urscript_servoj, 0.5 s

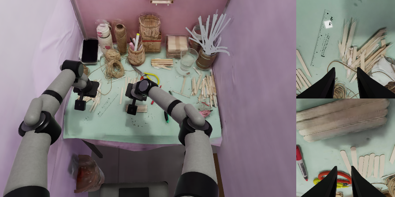R joints -55 12 -67 -57 -60 -24 -53, 559 -55 48, 30 -5 -95, 28 96 3, 20. L joints -64 11 -60 -34 -105 -67 -2, 539 170 104, 8 -3 -100, 21 98 -1, 31. Camera 68 -62 994, 45 -4 -89, -4 -100 2
servoj([-0.9629, 0.2093, -1.1645, -0.9905, -1.0387, -0.4228, -0.9183]) # right
rq_move(199) # right
servoj([-1.1255, 0.1882, -1.0385, -0.5963, -1.8291, -1.1672, -0.0284]) # left
rq_move(168) # left

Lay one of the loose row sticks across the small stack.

servoj([-0.9680, 0.1302, -1.1529, -0.8393, -1.2856, -0.5775, -0.7102]) # right
rq_move(169) # left
